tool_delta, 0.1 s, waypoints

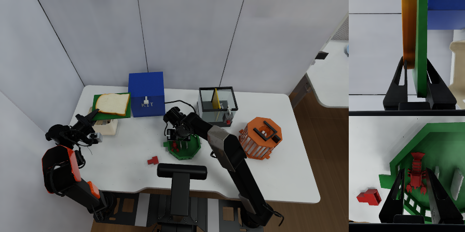R 5 893 451, -24 95 20, 97 23 8, 28. L -320 728 498, 55 0 83, 1 100 0, 18. Camera 933, 0 84 55, 100 0 0

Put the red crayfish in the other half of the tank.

R498501506499499499501 L500500500499501500482
